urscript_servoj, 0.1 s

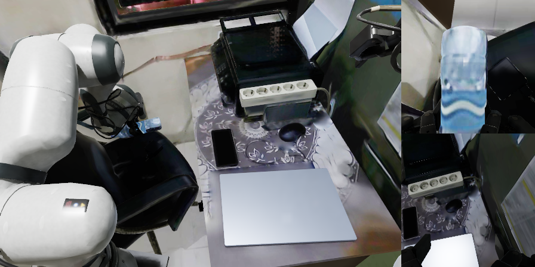R joints 8 -64 5 -162 -1 127 13, 351 -236 407, 50 1 -87, -1 -100 -2, 89. L joints 11 64 5 -92 -56 162 132, 639 497 -157, 26 -13 -96, -90 -40 -19, 56. Camera -101 -4 712, 64 18 -75, 17 -98 -9
servoj([0.1446, -1.1087, 0.0864, -2.8189, -0.0135, 2.2240, 0.2205]) # right
rq_move(0) # right
servoj([0.1902, 1.1138, 0.0899, -1.6127, -0.9816, 2.8274, 2.3068]) # left
rq_move(94) # left

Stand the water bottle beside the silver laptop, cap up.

servoj([0.0408, 0.8908, 0.2199, -1.8531, -0.9483, 2.7540, 2.0725]) # left
rq_move(154) # left
